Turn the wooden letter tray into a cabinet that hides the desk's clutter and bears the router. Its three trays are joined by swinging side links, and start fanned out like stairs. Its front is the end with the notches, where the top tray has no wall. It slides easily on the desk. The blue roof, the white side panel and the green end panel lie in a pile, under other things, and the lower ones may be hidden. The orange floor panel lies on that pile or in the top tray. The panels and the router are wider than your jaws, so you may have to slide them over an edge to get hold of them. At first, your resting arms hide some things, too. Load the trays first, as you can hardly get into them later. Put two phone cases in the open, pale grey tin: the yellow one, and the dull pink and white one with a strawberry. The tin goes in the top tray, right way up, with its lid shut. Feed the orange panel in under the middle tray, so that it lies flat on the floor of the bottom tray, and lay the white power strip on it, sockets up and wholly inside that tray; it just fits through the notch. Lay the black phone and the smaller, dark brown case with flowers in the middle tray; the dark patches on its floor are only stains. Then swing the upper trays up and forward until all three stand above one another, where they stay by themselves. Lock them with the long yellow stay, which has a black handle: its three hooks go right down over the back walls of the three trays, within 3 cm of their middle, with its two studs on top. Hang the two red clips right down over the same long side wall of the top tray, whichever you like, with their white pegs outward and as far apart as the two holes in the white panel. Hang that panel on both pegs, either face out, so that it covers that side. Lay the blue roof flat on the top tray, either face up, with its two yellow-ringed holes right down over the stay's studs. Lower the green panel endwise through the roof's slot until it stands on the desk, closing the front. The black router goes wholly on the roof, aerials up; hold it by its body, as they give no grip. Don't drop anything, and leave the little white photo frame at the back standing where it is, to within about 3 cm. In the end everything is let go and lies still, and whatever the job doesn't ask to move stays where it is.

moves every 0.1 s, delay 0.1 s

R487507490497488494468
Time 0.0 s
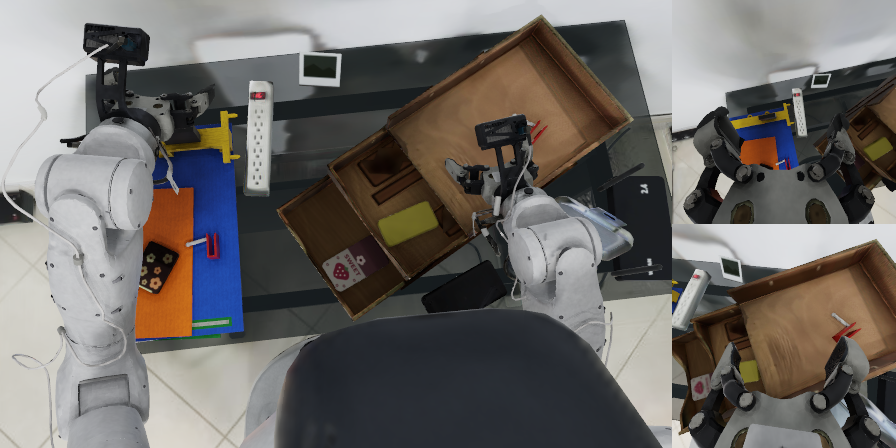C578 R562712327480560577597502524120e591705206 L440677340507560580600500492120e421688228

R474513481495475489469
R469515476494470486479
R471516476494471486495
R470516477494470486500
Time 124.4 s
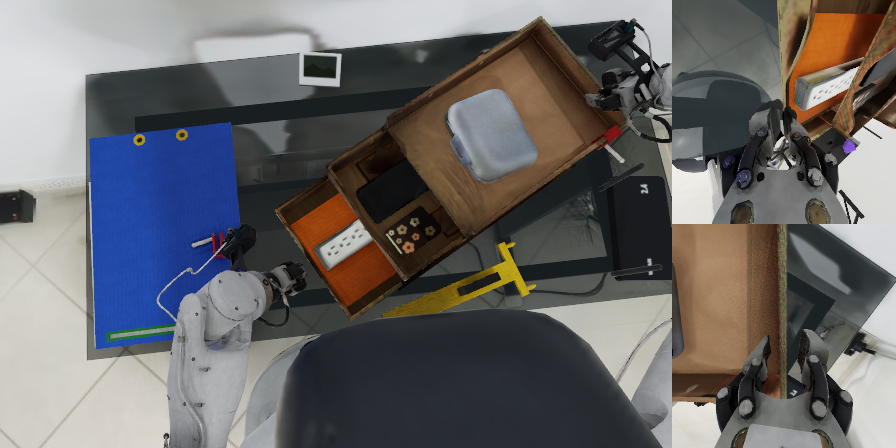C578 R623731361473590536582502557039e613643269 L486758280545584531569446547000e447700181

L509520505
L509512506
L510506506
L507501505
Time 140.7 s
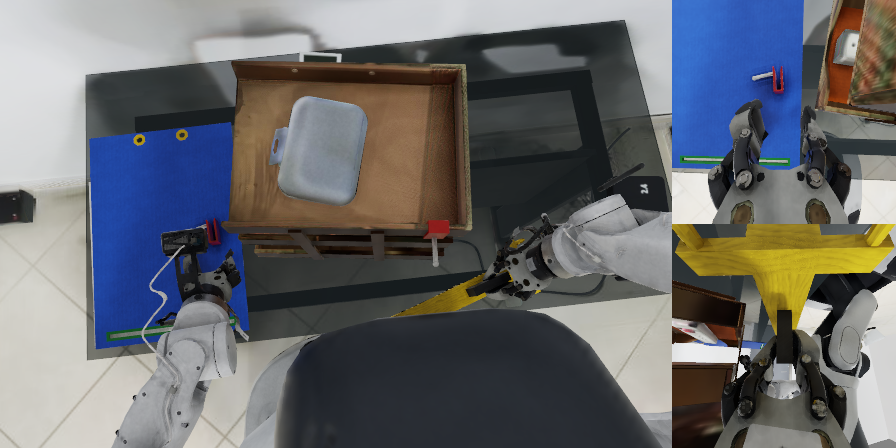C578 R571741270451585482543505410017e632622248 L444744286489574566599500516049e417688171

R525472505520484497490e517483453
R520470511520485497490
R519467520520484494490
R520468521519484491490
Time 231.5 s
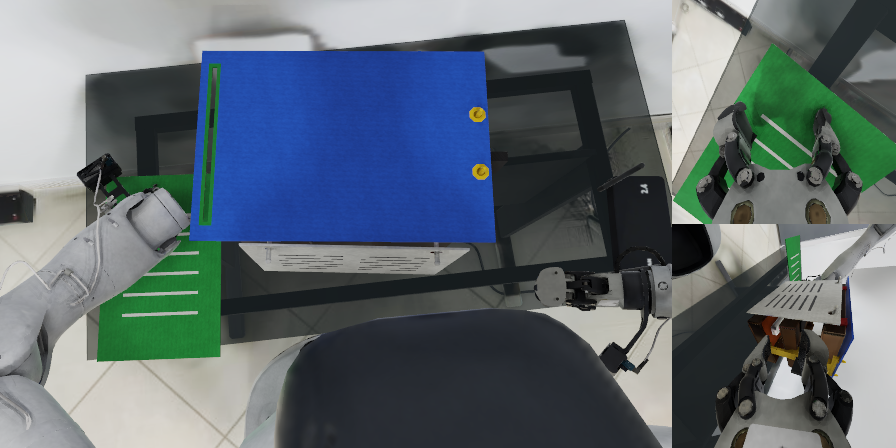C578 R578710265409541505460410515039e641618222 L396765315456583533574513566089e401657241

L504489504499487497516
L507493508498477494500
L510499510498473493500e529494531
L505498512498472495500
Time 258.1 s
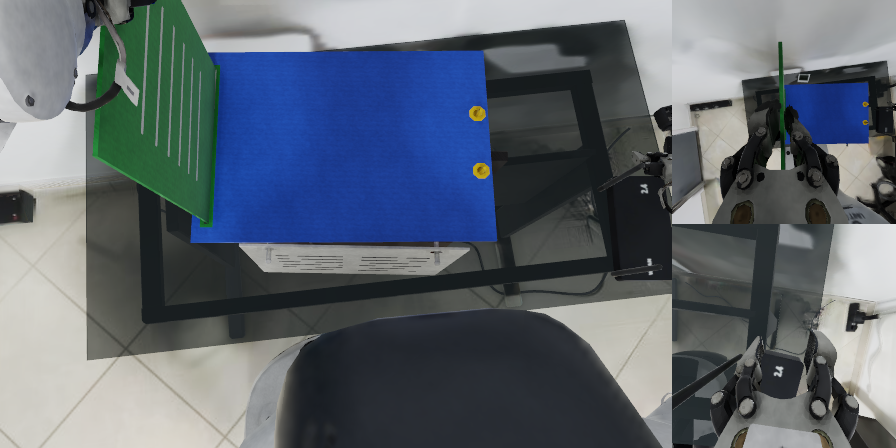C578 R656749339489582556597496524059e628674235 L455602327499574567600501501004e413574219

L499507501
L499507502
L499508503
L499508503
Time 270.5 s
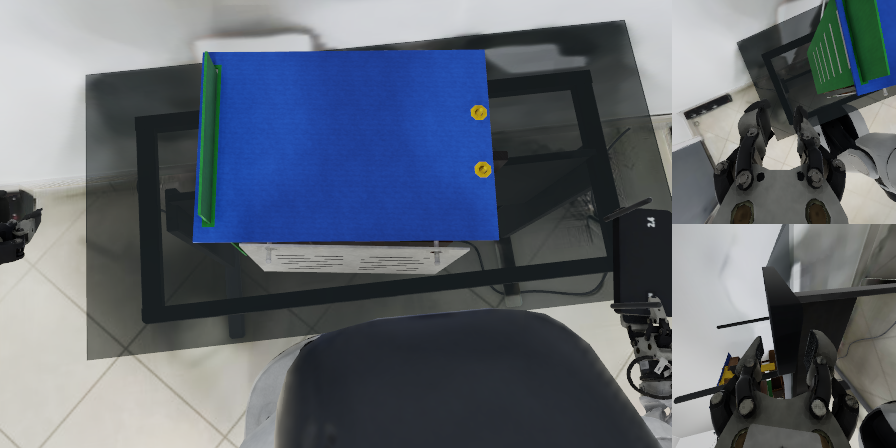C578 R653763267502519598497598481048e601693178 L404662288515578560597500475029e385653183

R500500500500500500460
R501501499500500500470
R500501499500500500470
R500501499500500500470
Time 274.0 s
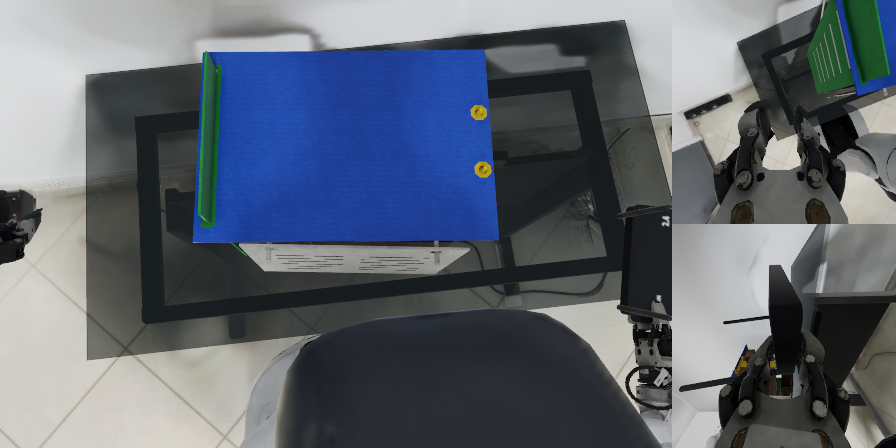C578 R653755266503499600498600501028e600697185 L404662288515578560597500475029e385653183

R501498501
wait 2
R498476503502494500490
R495453504503487500490
R492442505504483499490
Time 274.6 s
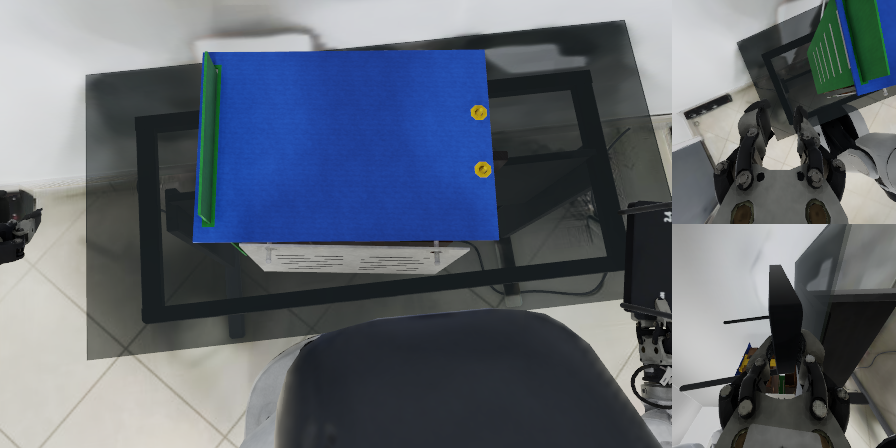C578 R652749267497497600497600503028e600695182 L404662288515578560597500475029e385653183

R489444505503483499490
R485446508501483500490
R482447510500483500490
R478449513500483499490
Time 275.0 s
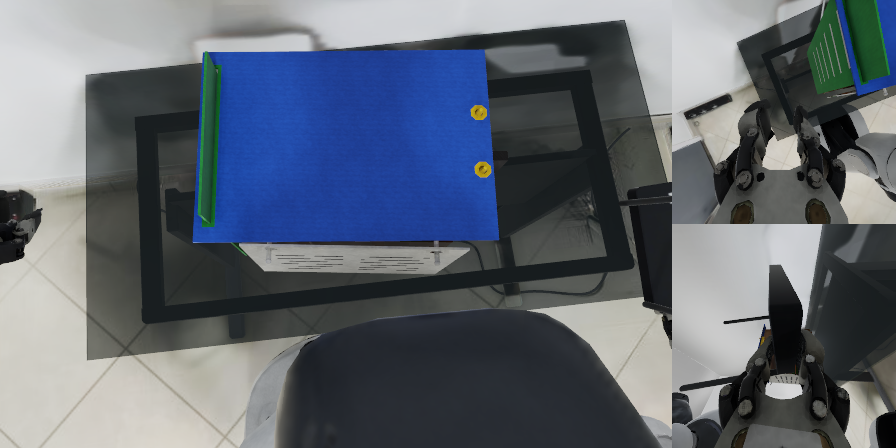C578 R647726271474493596495600506028e605688175 L404662288515578560597500475029e385653183

R475451515499484500490
R473453518498485500490e521474489
R471454519498485500490e523472491
R468457519496485500490
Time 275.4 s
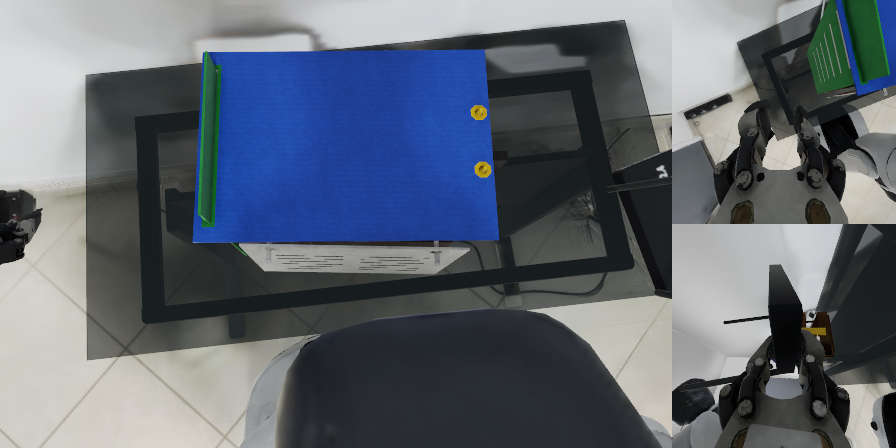C578 R638706277454494589493600504028e612680171 L404662288515578560597500475029e385653183

R468458519496485500490
R468457521497486500490
R466458522497486500490
R465460522497486500490e524479512
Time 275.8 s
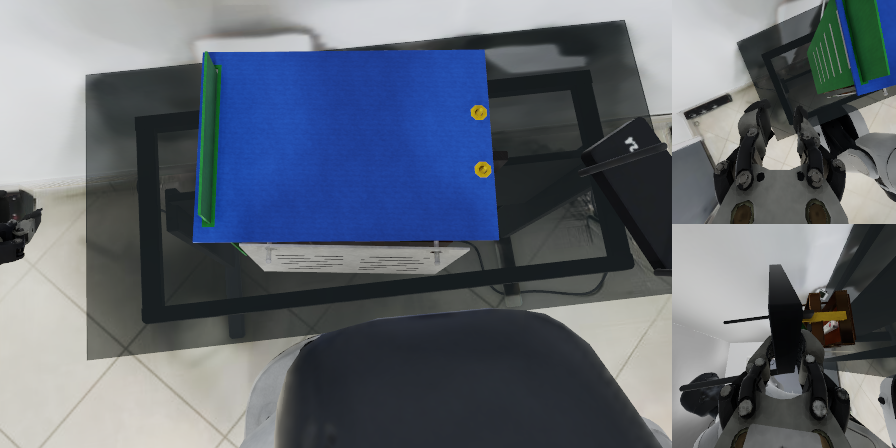C578 R624689285437498578492600497028e621672172 L404662288515578560597500475029e385653183

R465461523497486500490e526479516
R462465523497486499490
R461466523498485499490
R459467524499485499490
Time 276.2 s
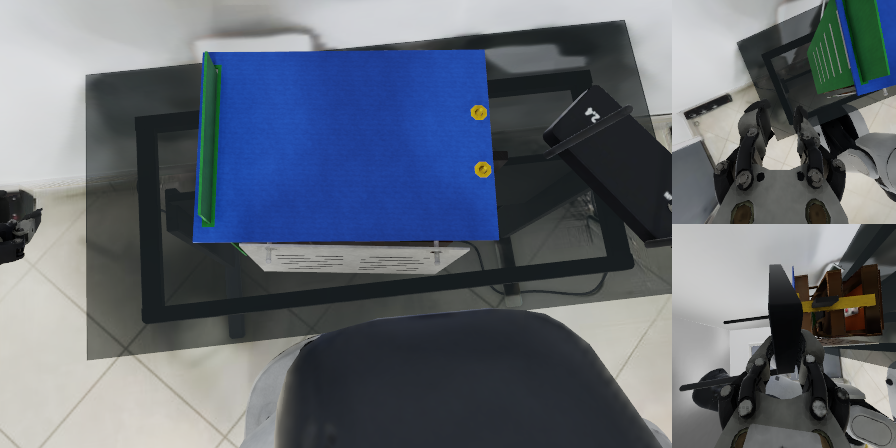C578 R609674294423501564494599491028e630665180 L404662288515578560597500475029e385653183

R458468525500485499490
R455473523501483498490
R454477523502482498490e523472548
R452482523502482498490e521464553
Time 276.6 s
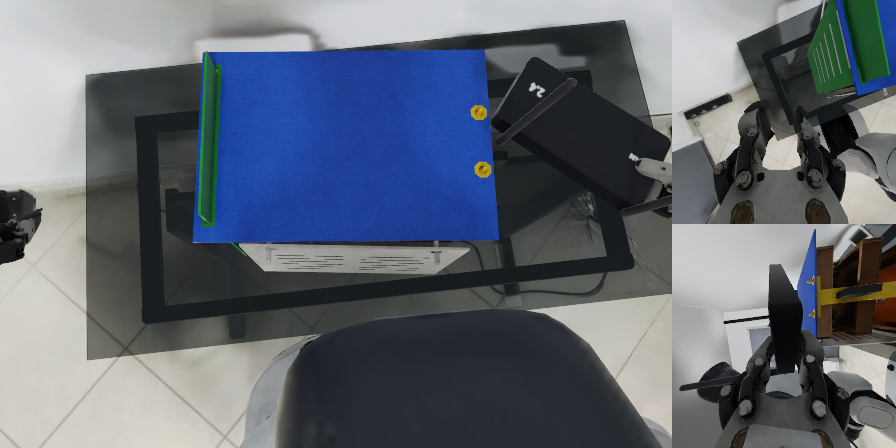C578 R592662303411502545497600491028e639658196 L404662288515578560597500475029e385653183

R450488523501482497490
R449494521501482496490
R449496520502482495490
R449504518501483495490
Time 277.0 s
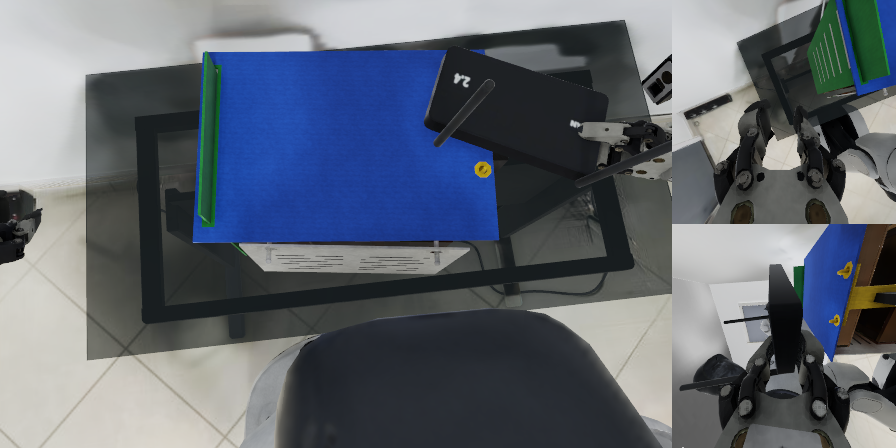C578 R571655311402503521502600495028e643642219 L404662288515578560597500475029e385653183

R448510517501483496490
R457518513499487495490
R465522511499491494490e480492541
R474524507499495493490e487500525
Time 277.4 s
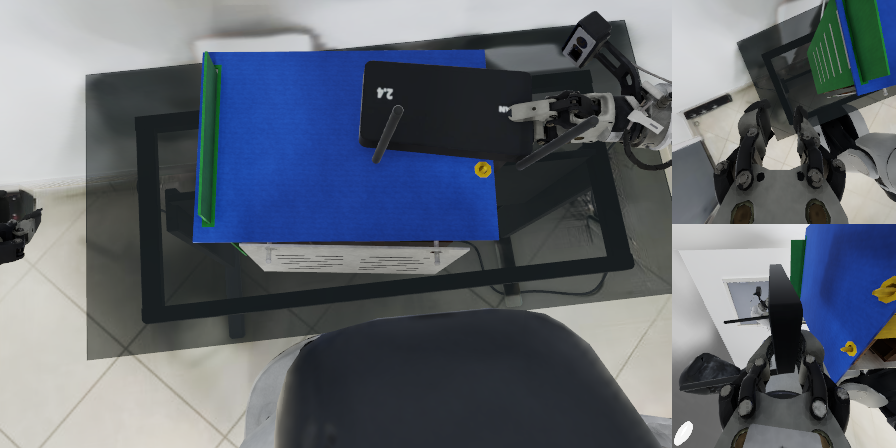C578 R551659316400509500509600498028e636626243 L404662288515578560597500475029e385653183

R476525505500498491490
R483525502500499491490
R486521500499499493490
R493518500499500496490
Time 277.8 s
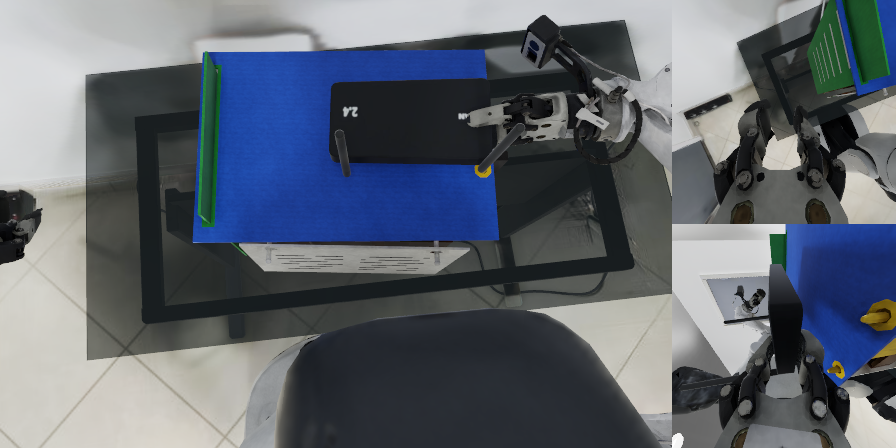C578 R542668318402520496520598499028e632626250 L404662288515578560597500475029e385653183

R498516500
R501515501
R502515501
R503510501
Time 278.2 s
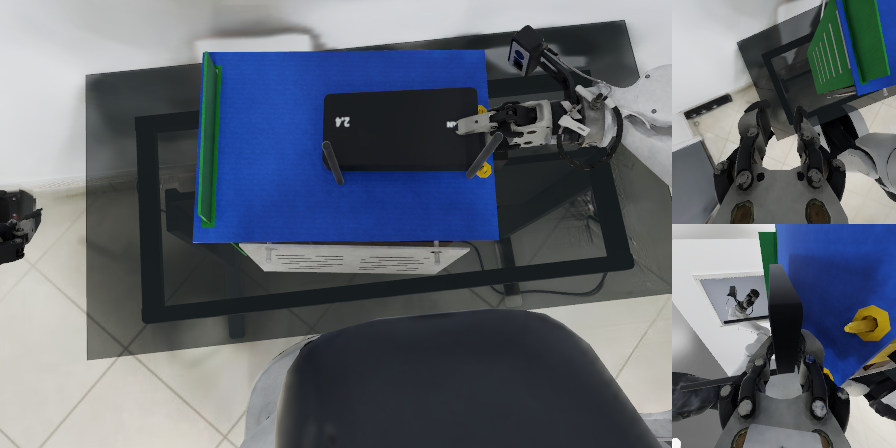C578 R540673317403522495522598499028e630626252 L404662288515578560597500475029e385653183

R503504501
R502501502
R502501502
R502501502
R502501502
R502501502
R502501501
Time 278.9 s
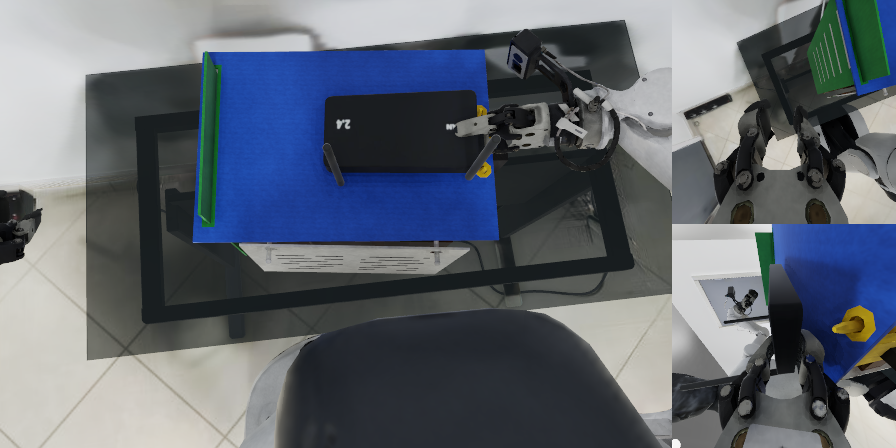C578 R541675317403522496523597498028e630627253 L404662288515578560597500475029e385653183

Re502504497
hold
hold
hold
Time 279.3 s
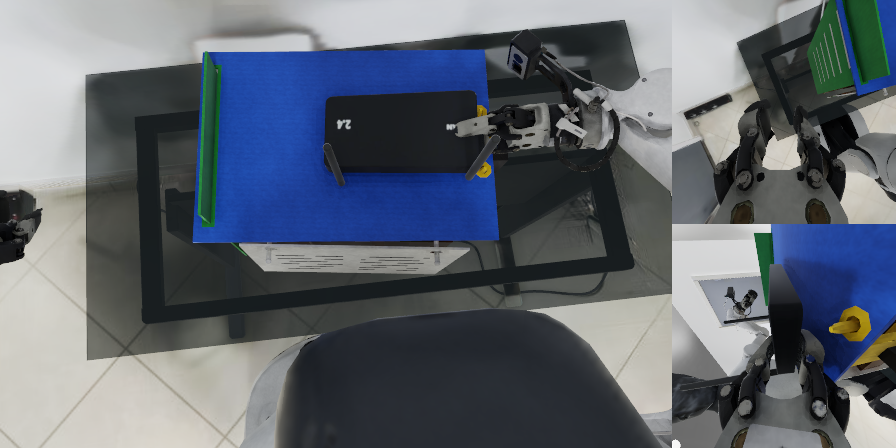C578 R541675317403523496523597498028e630627252 L404662288515578560597500475029e385653183

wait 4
R500504500500500494514
R500509500500500489512
R503506500500500488510
R507505499500500488500
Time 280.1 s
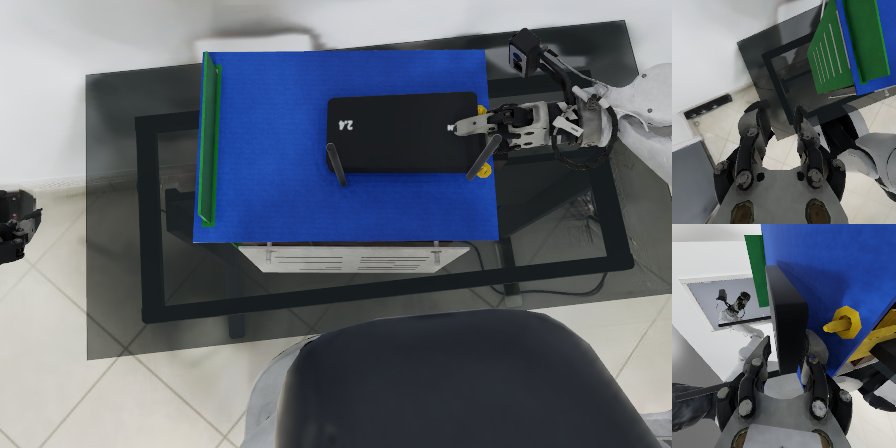C578 R542677318405532496532595498038e631626252 L404662288515578560597500475029e385653183

R509501499501500493500
R510500499
R512502499499500498500
R513503500
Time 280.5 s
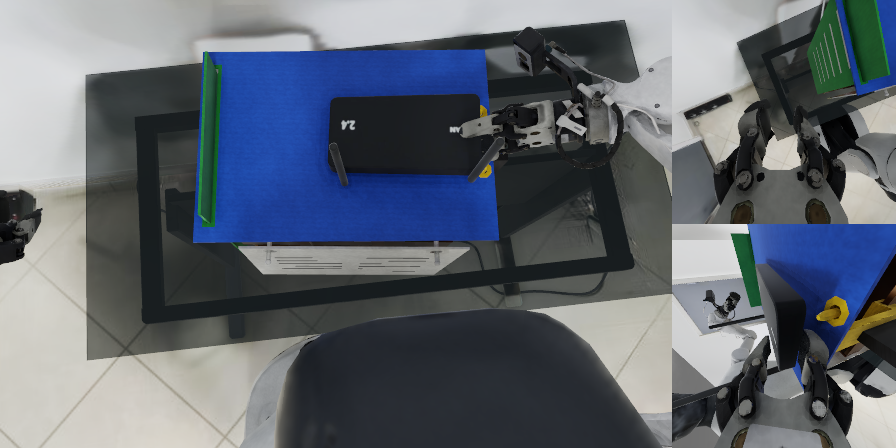C578 R545678317408539496540592499039e631624250 L404662288515578560597500475029e385653183

R512501501
R512502501500501498500
R512502500
R511502500
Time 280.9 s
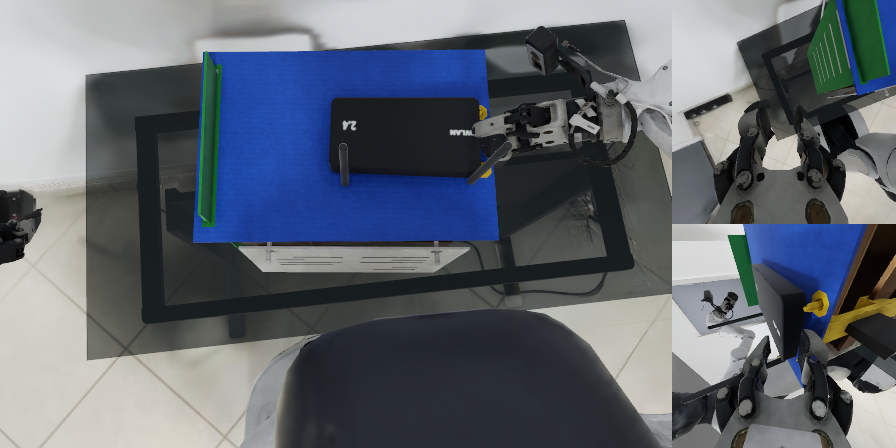C578 R549678318409541496541591499039e632624249 L404662288515578560597500475029e385653183

R508503499
R504503499
R502503499
R501504499
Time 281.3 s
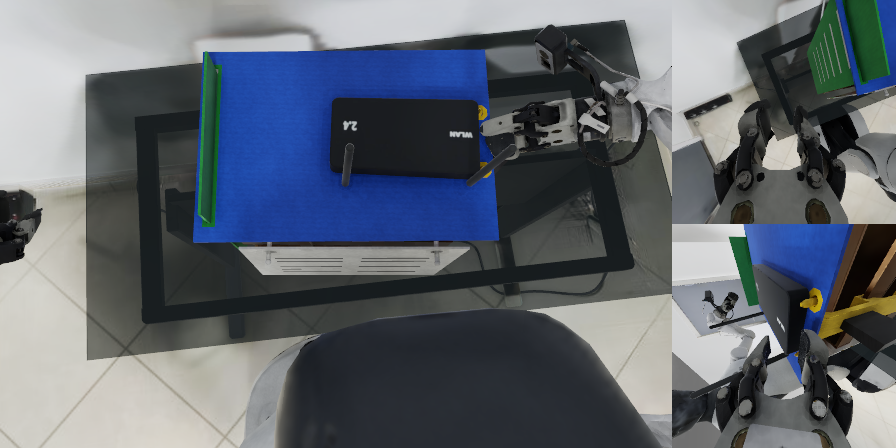C578 R551677318409541497541591499039e633624248 L404662288515578560597500475029e385653183

R501504499
R501504499
R501503499
R501503499
R501503499
R500502499
R500502500
R500502500
R500502499
R500502499
R500502499
R500502499
R500502499
hold
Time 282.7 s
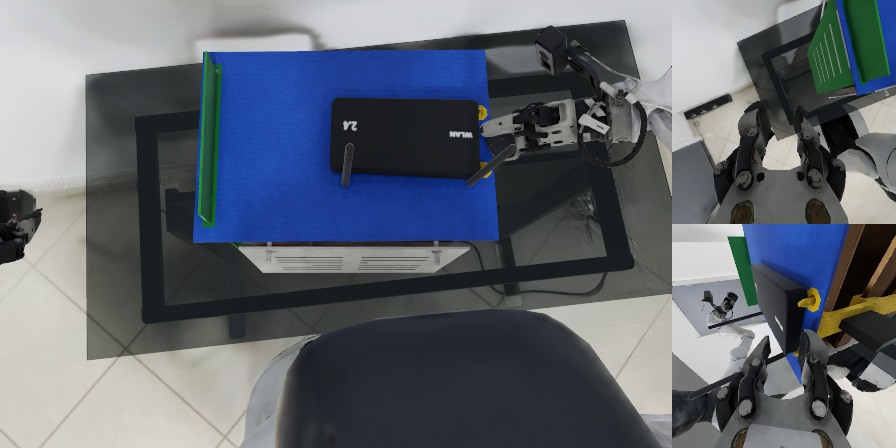C578 R552678318409542497542591498039e633624248 L404662288515578560597500475029e385653183

hold
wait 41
R512492500
R524483500
R534479502
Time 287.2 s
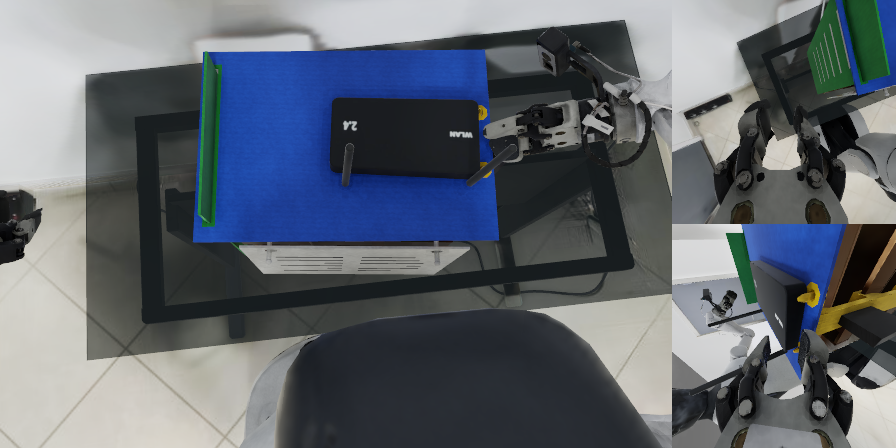C578 R554676317409542495542591498039e633624247 L404662288515578560597500475029e385653183

R536480502
R547488501
R557496500
R563501500
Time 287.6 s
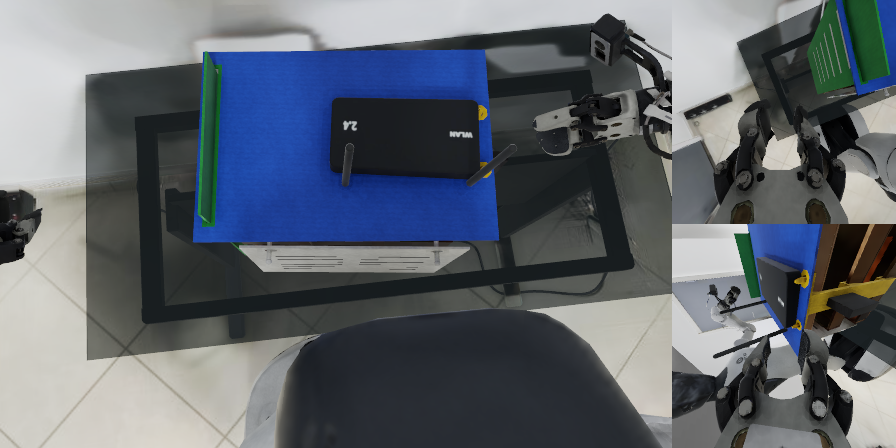C578 R570670317409542495542591499039e636625243 L404662288515578560597500475029e385653183

R555503499501503499500
R539502500500501499500e494477503
R518501500e493475506
R510499501e495482504
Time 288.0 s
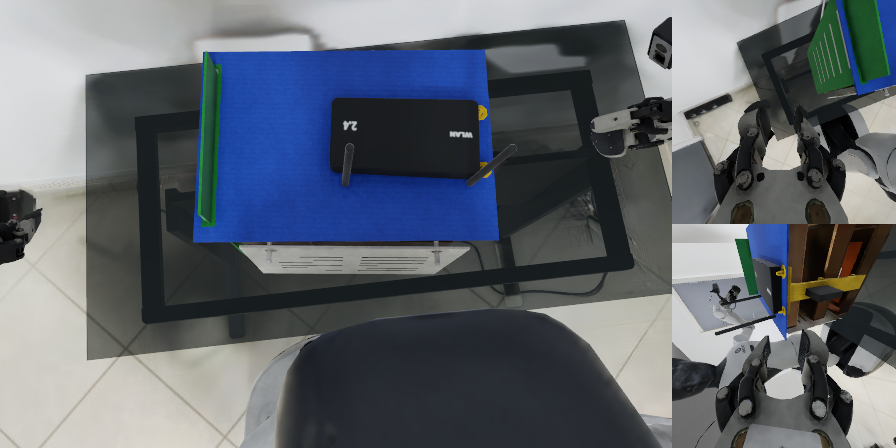C578 R587671317409541497541591499039e636624242 L404662288515578560597500475029e385653183

R507499501
R502499500
hold
hold
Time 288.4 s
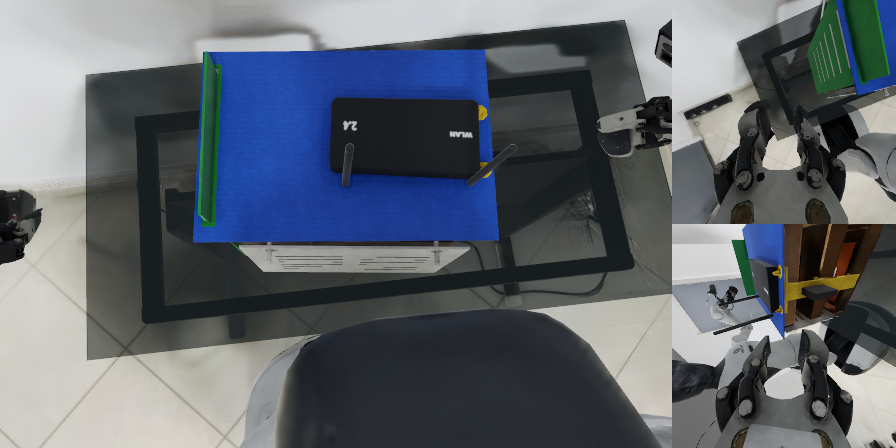C578 R589671317410543498543590499039e635619243 L404662288515578560597500475029e385653183

hold
hold
hold
hold
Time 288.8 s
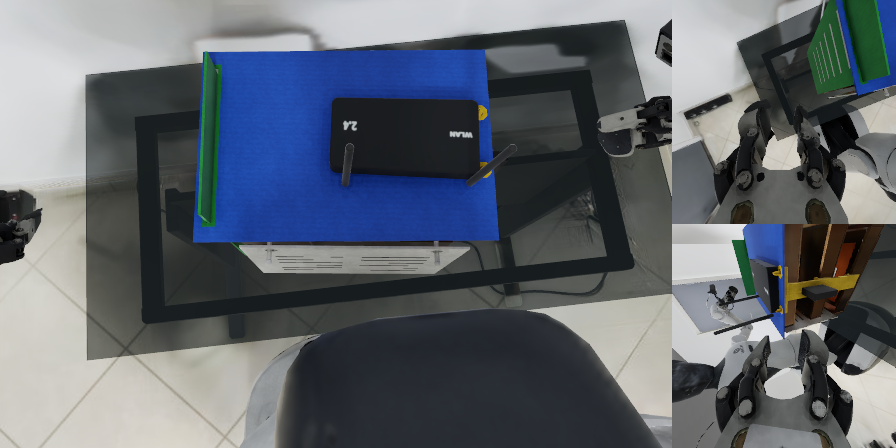C578 R589671317410543498543590499039e635619243 L404662288515578560597500475029e385653183

hold
hold
hold
hold
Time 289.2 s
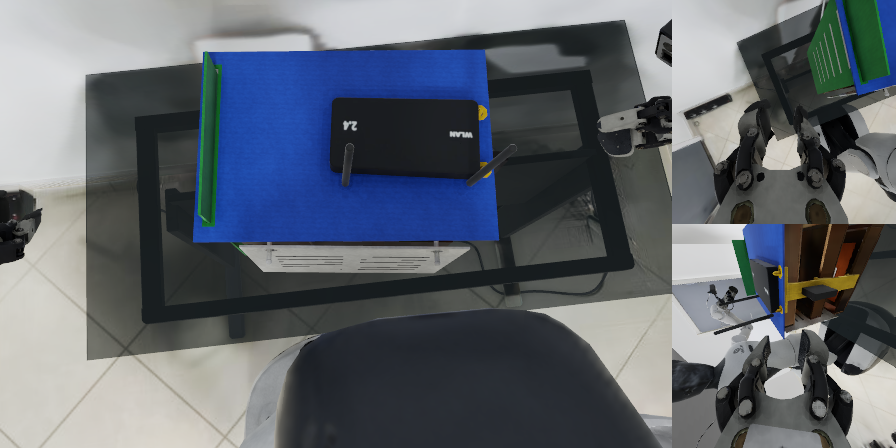C578 R589671317410543498543590499039e635619243 L404662288515578560597500475029e385653183

hold
hold
hold
hold
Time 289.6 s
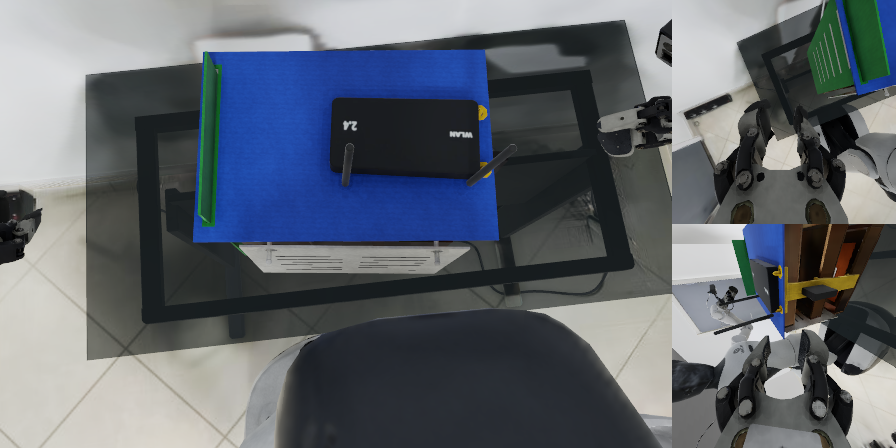C578 R589671317410543498543590499039e635619243 L404662288515578560597500475029e385653183

done
